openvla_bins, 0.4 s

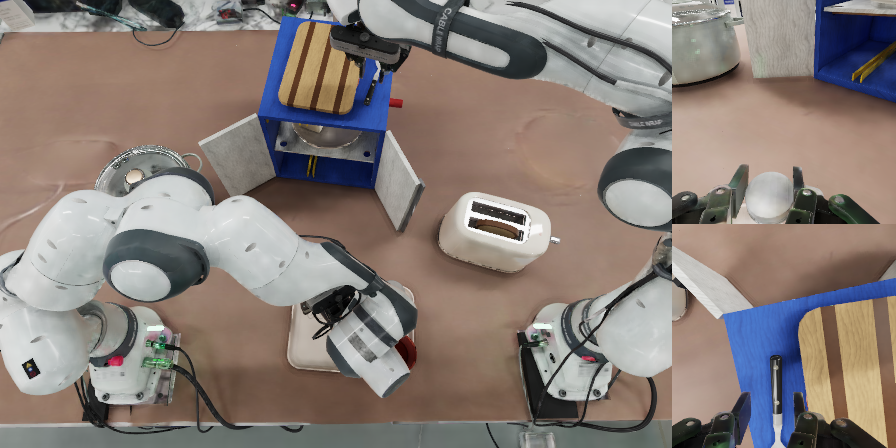R 75 -315 833, 0 35 94, -95 -30 12, 36. L -60 124 994, -51 -52 69, 83 -50 23, 37. Camera 1036, 0 -35 -94

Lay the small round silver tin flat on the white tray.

128 128 128 128 128 128 107 118 151 135 129 124 116 1
